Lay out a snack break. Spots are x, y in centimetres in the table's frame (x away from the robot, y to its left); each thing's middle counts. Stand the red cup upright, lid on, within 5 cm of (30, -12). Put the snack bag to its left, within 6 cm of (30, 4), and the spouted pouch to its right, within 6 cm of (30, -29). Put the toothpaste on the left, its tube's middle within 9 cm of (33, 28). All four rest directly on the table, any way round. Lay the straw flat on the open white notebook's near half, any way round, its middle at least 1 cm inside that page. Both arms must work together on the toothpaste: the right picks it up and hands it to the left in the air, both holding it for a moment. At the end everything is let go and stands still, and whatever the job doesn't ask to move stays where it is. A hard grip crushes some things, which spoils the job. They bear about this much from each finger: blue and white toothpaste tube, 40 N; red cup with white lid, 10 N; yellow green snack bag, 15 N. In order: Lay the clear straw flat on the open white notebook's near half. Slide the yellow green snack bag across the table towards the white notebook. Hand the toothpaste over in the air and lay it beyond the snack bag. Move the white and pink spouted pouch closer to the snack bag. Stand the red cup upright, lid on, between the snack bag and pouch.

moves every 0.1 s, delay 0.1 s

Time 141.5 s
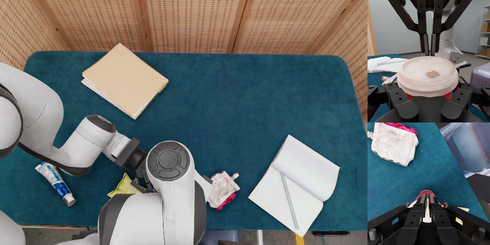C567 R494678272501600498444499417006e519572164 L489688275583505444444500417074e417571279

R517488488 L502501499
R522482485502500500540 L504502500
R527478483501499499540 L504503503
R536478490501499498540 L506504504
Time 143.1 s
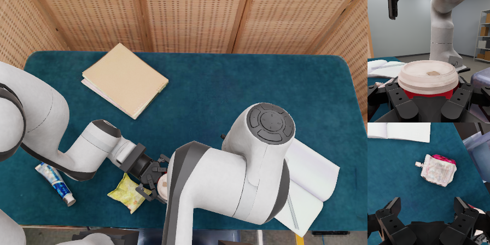C567 R531662287499600503444502417085e513572169 L493687271582502443443499418074e418571279

R522502515498499498500 L499515509503498501500
R522502514498499498500 L498515510503498501500
R521503513498499498500 L498515510503498501500
R518503510498499498500 L498515510503498501500
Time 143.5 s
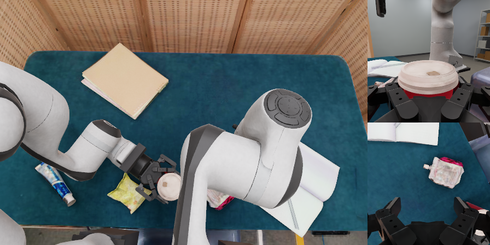C567 R536661292499600502443501418085e512567177 L493687271582503443443499418074e418571279

R516504508498498498500 L496516511503498501500
R514504506498498498500 L495516512503498500500
R513504505498499498500e505490515 L494516513503498500500
R511505504e504492513 L492517514503499500500
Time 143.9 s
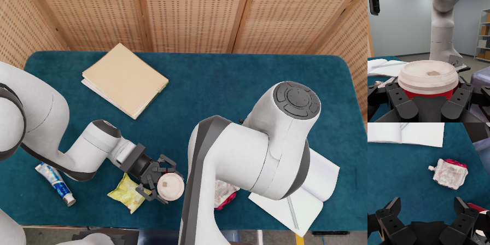C567 R540660294498600502444501417085e512565181 L493687271582503443443499418074e418571279

R509505502 L491517515503499500500
R507506501498499498500 L490517515
R505507500498499498500 L490517515
R505507499498499498500 L490516513
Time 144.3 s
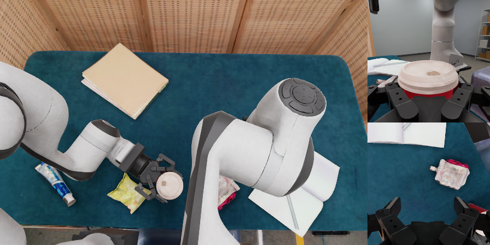C567 R541660295498600502444501417085e512565182 L492688272583503444444499417074e418572279

R505507499498499498500 L491515513
R505507499498499498500 L492514512
R505507499498499498500 L493514511
R505507499498499498500 L493514511
R505506499498499498500 L493514511
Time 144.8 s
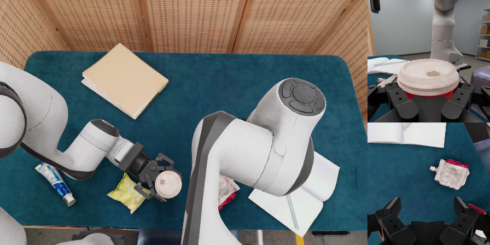C567 R541660295498600502444500417085e512565182 L492689272583503444444499417074e418572280

R503505500 L493513511
R502503500 L493513511
L493513511
L493513511
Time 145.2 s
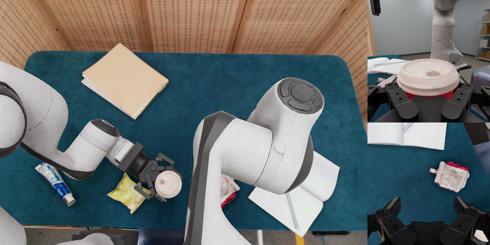C567 R542662295499600500445499417085e513563184 L492689272583503444444499417074e417572280

L493513511
L494512510
L497510506
L499506503
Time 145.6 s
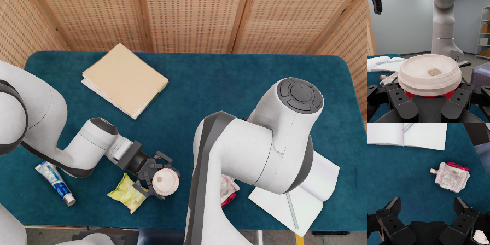C567 R542662295499600500445500417085e514563184 L490691274583504444444500417074e417574281

L500503500
hold
hold
hold
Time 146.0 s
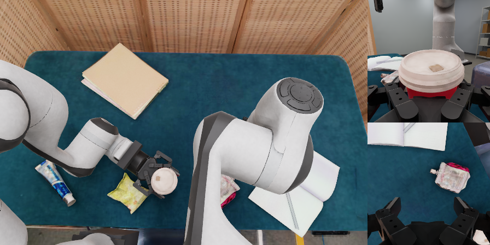C567 R542662295500600500445500417085e514563184 L490692275583503444444501417074e416575283

hold
L500499500500500501511
L500498499500500501511
L500498499500500501509
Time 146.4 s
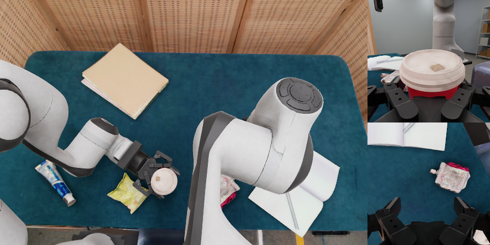C567 R542662295500600500444500417085e514563184 L490693275583504444444501417080e416575283

hold
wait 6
L498498501
L497498502
L491499505
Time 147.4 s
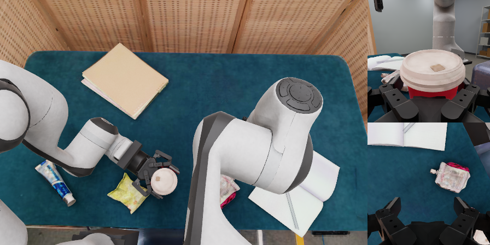C567 R542662295500600500444500417085e514563184 L490692275583504444444501417085e416575282

L486499508
L479499512
L475498517
L473495520
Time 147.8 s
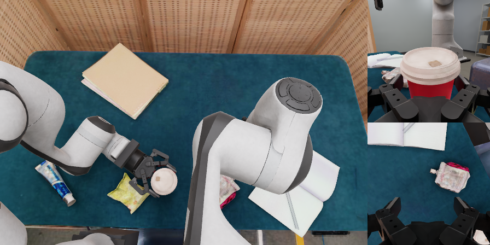C567 R542662295500600500444500417085e514563184 L486693277583506444444501417085e415575282

L473493521
L473487521
L474481520
L475470519500500501500
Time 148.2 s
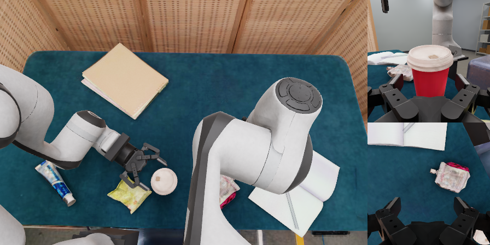C567 R542662295500600500444500417085e514563184 L478692283583506445445501417085e413573280

L475461518502500505500
L477452515506500511500
L479445512509501515500
L484447505509501516500
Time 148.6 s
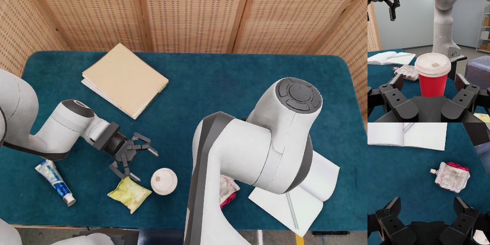C567 R542662295500600500444500417085e514563184 L472684289583513445445501417085e414567273

L487452499509500515500
L492467494506500511500
L496480491503500507500
L499490490
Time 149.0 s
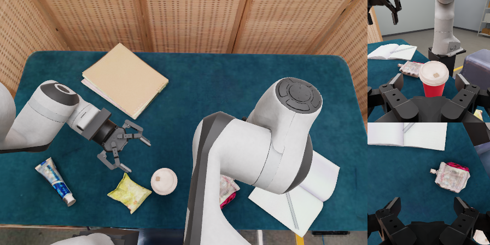C567 R542662295500600500444500417085e514563184 L468671292580530448445501416085e420555256

L501497491
L501500493
L501500495
L501500497
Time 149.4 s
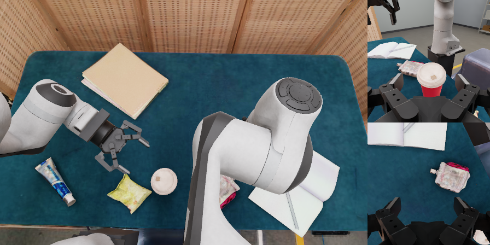C567 R542662295500600500444500417085e514563184 L468670290579532448445501416085e422553252

L501500497
L501500497
L501500497
L501500497
L501500497
L501499498
L501499498
hold
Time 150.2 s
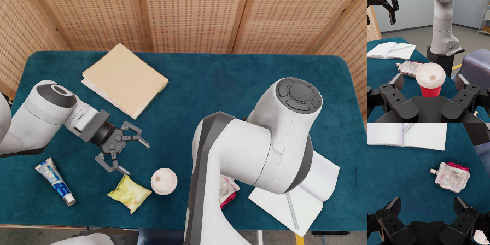C567 R542662295500600500444500417085e514563184 L468670289579532448445500417085e422553252

hold
hold
hold
hold
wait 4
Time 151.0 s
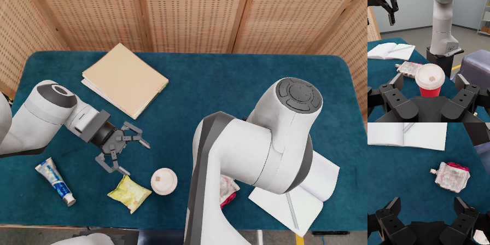C567 R542662295500600500444500417085e514563184 L468670289579532447445500417085e422553252

hold
hold
hold
hold
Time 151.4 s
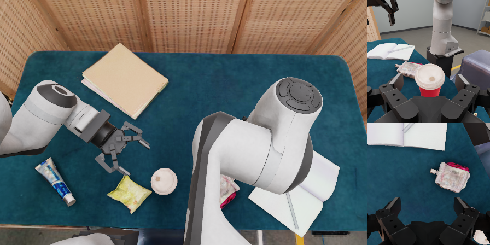C567 R542662295500600500444500417085e514563184 L468669289579532447445500417085e422553252

done
